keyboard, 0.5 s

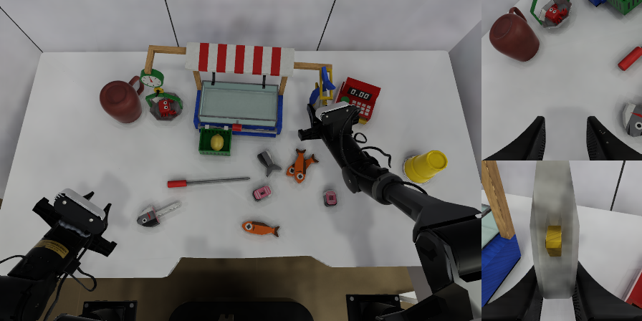R 186 683 362, -29 36 89, 95 -1 31, 20. L -274 588 105, 9 70 70, 76 41 -50, 31. Camera 757, 0 95 31, 100 0 0

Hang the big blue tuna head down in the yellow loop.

R> s4 q18 x6
